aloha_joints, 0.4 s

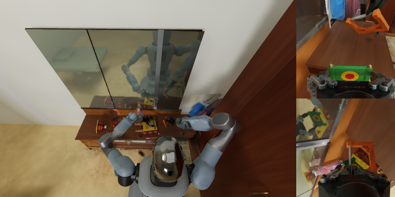R joints 73 61 -134 111 -143 -4 -9, 539 -85 243, 50 52 -69, -60 -37 -71, 4. L joints 6 -51 35 -73 -35 14 51, 567 26 137, 14 -79 -59, -98 -18 0, 100. Camera -124 76 1340, 66 2 -75, 3 -100 0
[0.102, -0.882, 0.615, -1.269, -0.618, 0.244, 0.899, 0.96, 1.270, 1.066, -2.342, 1.940, -2.493, -0.076, -0.150, 0.04]

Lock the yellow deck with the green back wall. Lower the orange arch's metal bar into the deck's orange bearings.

[0.098, -0.878, 0.618, -1.279, -0.616, 0.257, 0.893, 1.00, 1.270, 1.066, -2.342, 1.940, -2.493, -0.076, -0.150, 0.00]
